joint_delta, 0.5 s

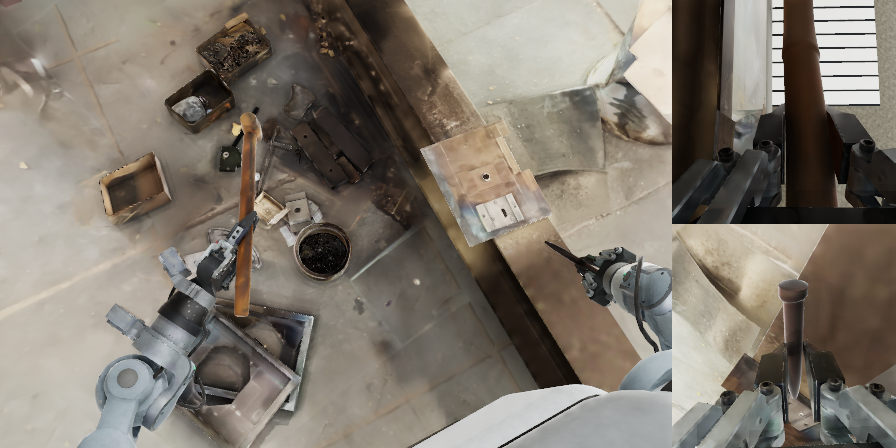R joints -114 83 71 137 141 33 62, 176 -436 264, 41 -17 -90, -45 81 -36, 12. L joints 57 -40 8 -99 -125 24 19, 461 30 385, 51 -86 0, 0 0 100, 23. Camera 146 51 1206, 29 -15 -95, -46 -89 0

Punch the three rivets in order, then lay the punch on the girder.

R429433316528284445307488 L487510519500492490508477
